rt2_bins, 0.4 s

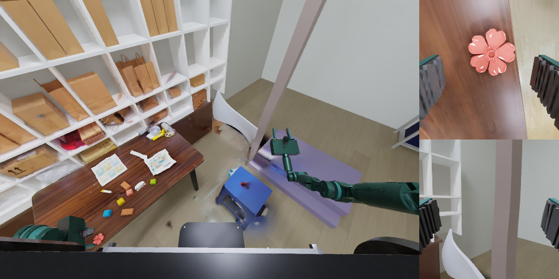R 677 -452 244, 94 0 33, 0 -100 1, 80. L 110 597 60, 2 -2 -100, -85 -52 -1, 65. Base. Camera 61 1 891, 64 1 -77, 1 -100 -1

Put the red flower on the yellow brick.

0 128 128 128 128 128 128 0 127 128 132 119 125 143 49 128 128 128
